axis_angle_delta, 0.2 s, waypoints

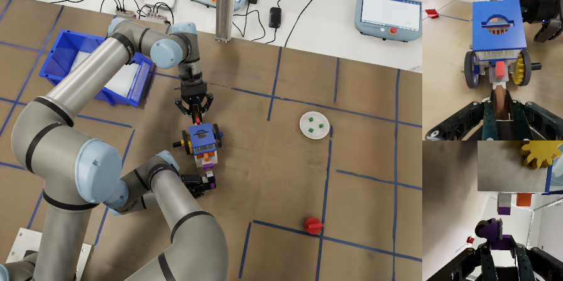R 393 -94 97, 42 -91 1, 31 15 94, 35. L 610 7 59, -61 -24 -75, -37 93 0, 23. Camera 256 -122 972, 30 7 -95, 22 -98 0

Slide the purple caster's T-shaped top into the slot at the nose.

right position: 0.5 0.2 -0.1; rotation: -0.65 -0.76 0.00 0.3; gripper: 0.9
left position: 0.0 0.0 -0.1; rotation: 0.03 -0.45 0.89 0.5; gripper: 0.0
